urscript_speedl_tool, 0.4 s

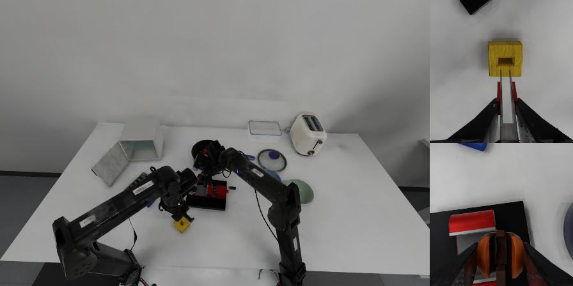R -39 717 445, -51 85 13, 23 -1 97, 40. L -123 680 257, -1 100 -1, 76 0 -65, 17. Camera 824, 2 73 68, 100 -3 0

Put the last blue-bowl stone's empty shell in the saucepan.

speedl(in_tool([0.028, 0.086, -0.019, -0.25, 0.16, 0.27]), a=5) # right
rq_move(155) # right
speedl(in_tool([0.000, 0.000, 0.000, 0.00, 0.00, 0.00]), a=5) # left
rq_move(216) # left
